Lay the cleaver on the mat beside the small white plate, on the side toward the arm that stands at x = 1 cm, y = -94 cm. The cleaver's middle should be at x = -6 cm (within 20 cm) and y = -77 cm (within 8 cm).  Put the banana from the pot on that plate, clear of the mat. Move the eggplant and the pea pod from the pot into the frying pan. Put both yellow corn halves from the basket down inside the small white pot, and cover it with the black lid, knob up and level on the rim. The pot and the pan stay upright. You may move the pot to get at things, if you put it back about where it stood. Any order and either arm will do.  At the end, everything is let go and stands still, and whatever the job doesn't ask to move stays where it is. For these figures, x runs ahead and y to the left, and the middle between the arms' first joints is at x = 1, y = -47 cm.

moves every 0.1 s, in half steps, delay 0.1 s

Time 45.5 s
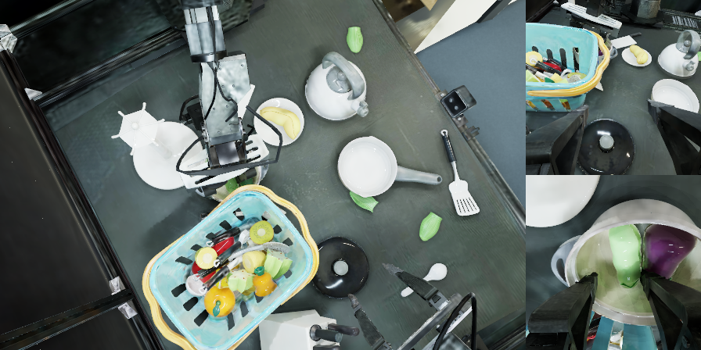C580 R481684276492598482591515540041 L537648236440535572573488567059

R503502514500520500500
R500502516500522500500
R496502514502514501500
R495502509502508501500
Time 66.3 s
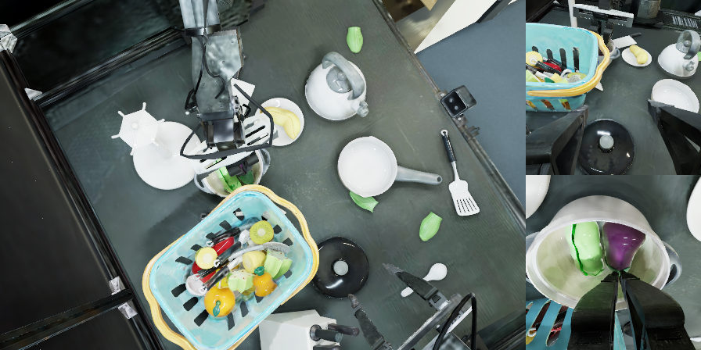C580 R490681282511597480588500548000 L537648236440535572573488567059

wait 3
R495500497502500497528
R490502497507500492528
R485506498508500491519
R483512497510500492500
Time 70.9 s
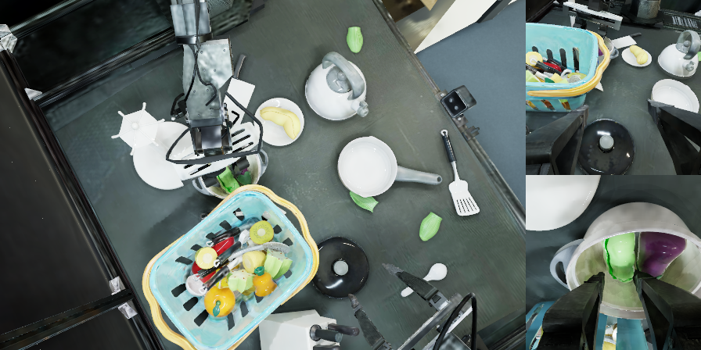C580 R481683278501597476588511546027 L537648236440535572573488567059

R505500503498494508500
R503498502
R504498505
R508498502
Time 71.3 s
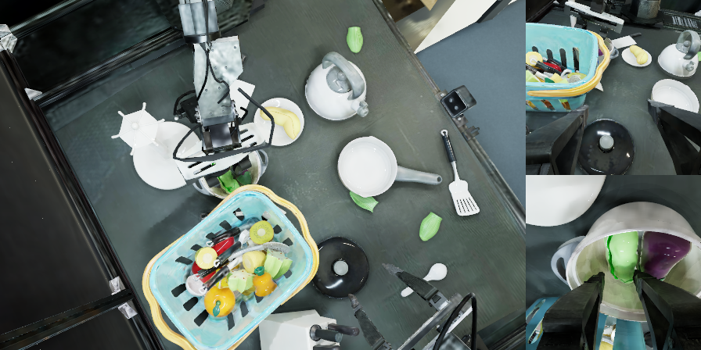C580 R481683278497596474587516547027 L537648236440535572573488567059

R507498504
R505498503
R503498502
hold
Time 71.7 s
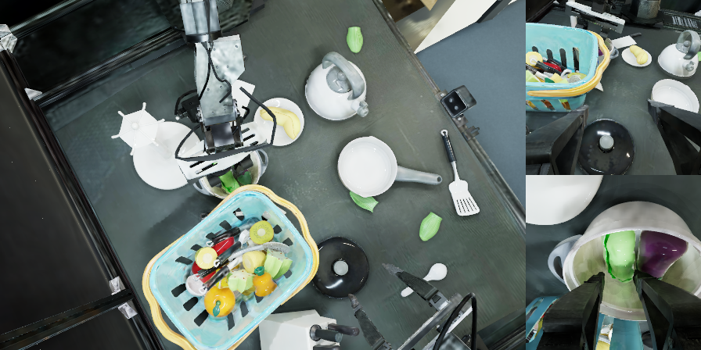C580 R482683278497596474586516548027 L537648236440535572573488567059

hold
hold
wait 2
R499504497504500505491
R500510493508498510491
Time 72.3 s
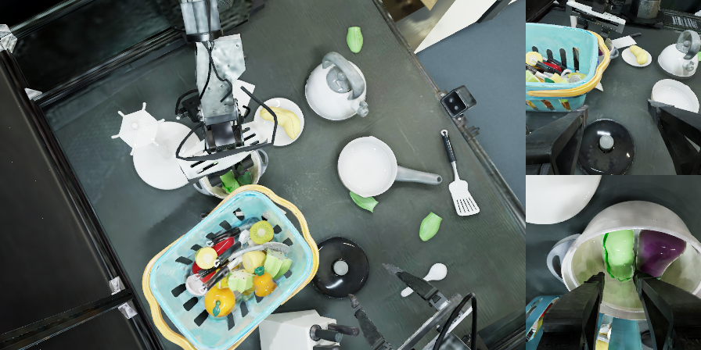C580 R482683278496597474586516548026 L537648236440535572573488567059

R500518496508496507494
R498522499505498503500
R495520501
R493522503
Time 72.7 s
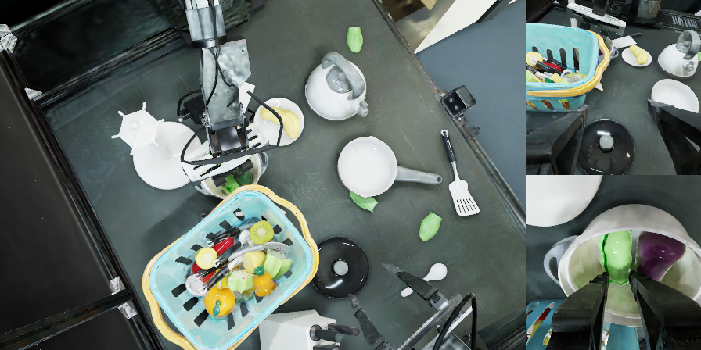C580 R482684278494597477585517549019 L537648236440535572573488567059

R493518500508506495500
R494514499512512491500
R491514499514518488500
R488510497514520485500
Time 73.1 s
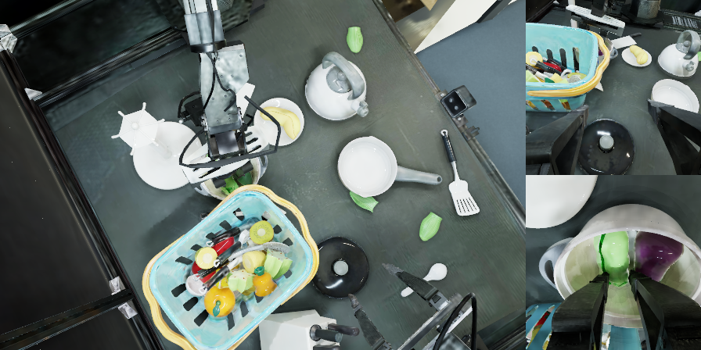C580 R482685278496598480588513547018 L537648236440535572573488567059

R488510500515520483500
R487510502515520483500
R489512503515520483500
R490510501515520483500
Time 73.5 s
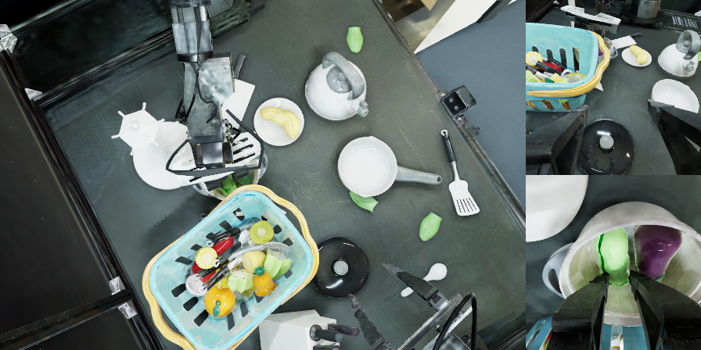C580 R482685278504599486593501537018 L537648236440535572573488567059

R491508504513516482500
R490506508513512482500
R491506507509508489500
R495506501505504496500
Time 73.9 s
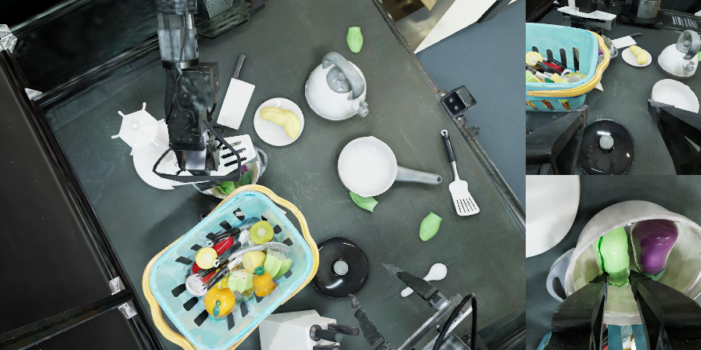C580 R481685279513599492595490529018 L537648236440535572573488567059

R497508501
R496508500
R496508500
R496508500
R497508501
R498506499
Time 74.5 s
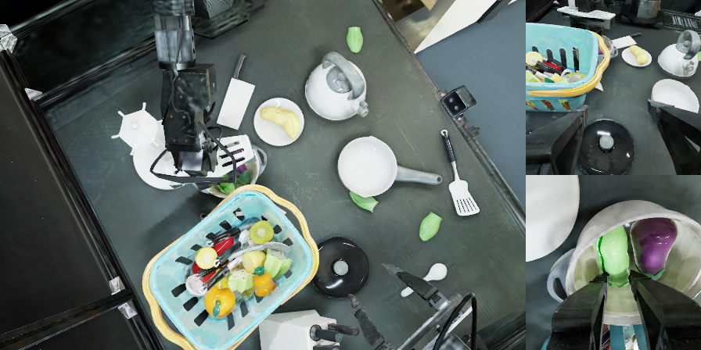C580 R480685279514599493595489528018 L537648236440535572573488567059

R497508501
R497506501501506498500
R498504499501512498500
R500504500501518498500
R499504502500520500500
R501506503502516501500
